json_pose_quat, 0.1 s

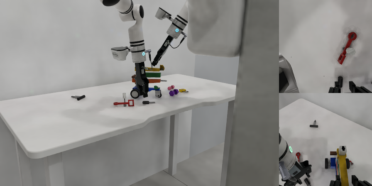R 343 -31 164, 43 29 -86, 56 -83 0, 30. L 289 87 50, -4 -14 -99, 96 -27 0, 27. Camera -465 763 318, 73 -63 -26, -65 -76 0
{"right": {"position": [0.343, -0.031, 0.164], "rotation": [0.078, -0.921, -0.283, -0.256], "gripper": 0.030}, "left": {"position": [0.289, 0.087, 0.050], "rotation": [0.046, 0.794, 0.604, -0.058], "gripper": 0.027}}

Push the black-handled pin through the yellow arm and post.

{"right": {"position": [0.343, -0.031, 0.165], "gripper": 0.031}, "left": {"position": [0.288, 0.086, 0.050], "rotation": [0.044, 0.795, 0.602, -0.058]}}
